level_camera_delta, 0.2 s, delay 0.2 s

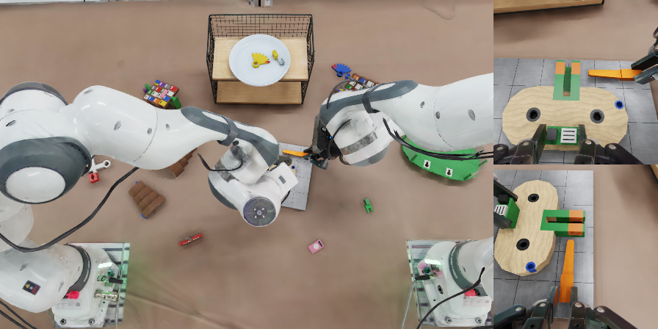R 165 1028 384, -50 86 9, 17 -1 99, 15. L 36 1015 314, 8 85 52, 99 0 -16, 35. Camera 1065, -3 95 32, 100 3 0

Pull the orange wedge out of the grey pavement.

R500502501500500500485 L488502490497492501465
